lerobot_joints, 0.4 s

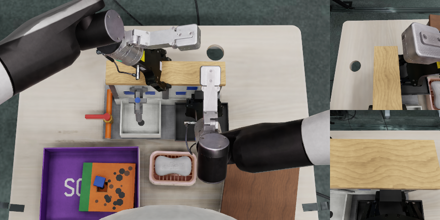R joints 78 25 -129 -105 117 -28 -64, 421 -96 111, 68 -1 -73, -1 -100 0, 38. L joints -89 22 114 -72 -57 24 -41, 463 -4 196, -1 -49 -87, -100 1 0, 55. Camera 145 -1 1092, 25 0 -97, -1 -100 0
{"right_j1.pos": 78.3, "right_j2.pos": 25.3, "right_j3.pos": -129.5, "right_j4.pos": -105.2, "right_j5.pos": 117.3, "right_j6.pos": -28.2, "right_j7.pos": -63.9, "right_grip.pos": 55, "left_j1.pos": -89.0, "left_j2.pos": 22.3, "left_j3.pos": 114.2, "left_j4.pos": -72.3, "left_j5.pos": -56.5, "left_j6.pos": 23.6, "left_j7.pos": -41.4, "left_grip.pos": 80}

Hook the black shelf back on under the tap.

{"right_j1.pos": 76.6, "right_j2.pos": 24.1, "right_j3.pos": -130.6, "right_j4.pos": -103.9, "right_j5.pos": 114.7, "right_j6.pos": -30.7, "right_j7.pos": -64.7, "right_grip.pos": 37, "left_j1.pos": -89.0, "left_j2.pos": 22.3, "left_j3.pos": 114.2, "left_j4.pos": -72.3, "left_j5.pos": -56.5, "left_j6.pos": 23.6, "left_j7.pos": -41.4, "left_grip.pos": 61}
